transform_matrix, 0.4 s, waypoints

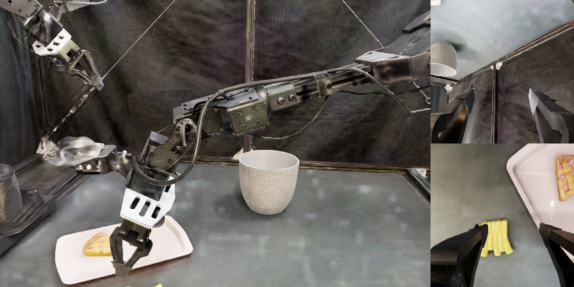R -114 146 65, -1 42 -91, 100 4 0, 62. L 163 311 270, 50 -49 -72, 71 71 0, 63. Camera -573 -47 392, 94 13 -31, 14 -99 0
right matrix: -0.039 0.999 -0.015 -0.114 0.906 0.042 0.421 0.146 0.421 0.003 -0.907 0.065; gripper: 0.062
left matrix: -0.506 0.705 0.496 0.163 0.507 0.709 -0.490 0.311 -0.697 0.003 -0.717 0.270; gripper: 0.063

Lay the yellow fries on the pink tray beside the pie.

right matrix: -0.076 0.996 -0.037 -0.126 0.908 0.085 0.411 0.133 0.413 -0.003 -0.911 0.072
left matrix: -0.507 0.705 0.496 0.163 0.507 0.709 -0.489 0.311 -0.697 0.003 -0.717 0.270
